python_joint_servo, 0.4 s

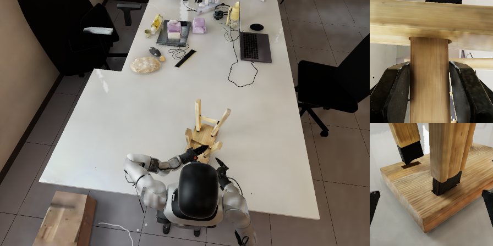R joints 28 -26 16 -14 17 -14 23, 231 -80 60, 79 60 -9, 60 -80 -2, 77. L joints -53 50 -97 -28 38 35 24, 274 -47 153, 55 -83 4, 18 7 -98, 26. Camera -146 40 1057, 52 3 -86, 9 -100 3
right.servo_j([0.485, -0.460, 0.283, -0.252, 0.291, -0.242, 0.405])
right.gripper.move(0.077)
left.servo_j([-0.922, 0.867, -1.693, -0.485, 0.657, 0.608, 0.422])
left.gripper.move(0.026)

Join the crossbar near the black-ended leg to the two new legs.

right.gripper.move(0.078)
left.servo_j([-0.925, 0.884, -1.695, -0.512, 0.642, 0.605, 0.403])
left.gripper.move(0.000)
